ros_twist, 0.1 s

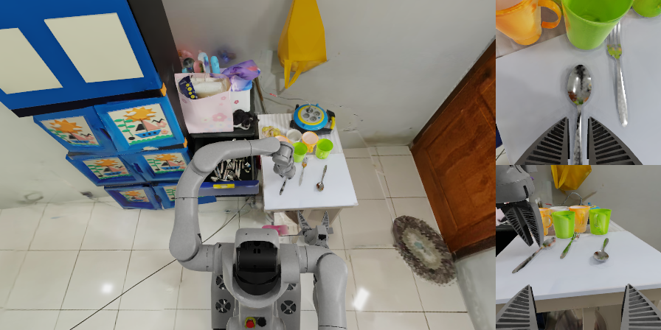R 282 -266 47, 93 -3 -36, -4 -100 -2, 119. L 484 -154 43, 20 -14 -97, -35 -93 6, 25. Camera -199 4 1290, 52 3 -86, 2 -100 -2

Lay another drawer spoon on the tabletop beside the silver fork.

right_twist: {linear: {x: 0.000, y: 0.000, z: 0.000}, angular: {x: 0.00, y: 0.00, z: 0.00}}
right_gripper: {position: 0.119}
left_twist: {linear: {x: -0.001, y: 0.058, z: 0.120}, angular: {x: -0.17, y: -0.11, z: -0.11}}
left_gripper: {position: 0.033}
